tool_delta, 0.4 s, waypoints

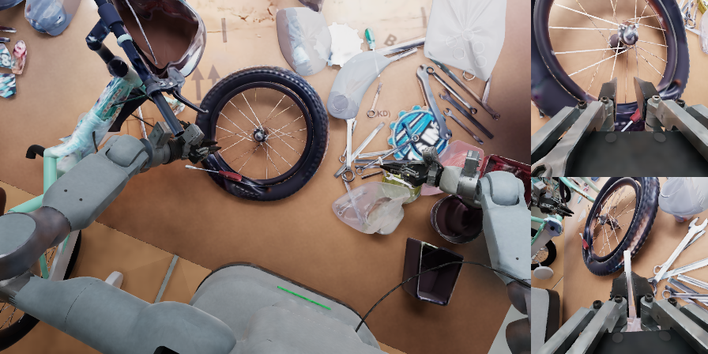R 339 1119 82, -83 51 24, 55 62 56, 7. L -148 1134 144, 64 75 17, 58 -31 -75, 19. Camera 1304, 0 100 5, 100 0 0

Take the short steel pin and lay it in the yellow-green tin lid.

R472561456481454456493 L430403474528494535501
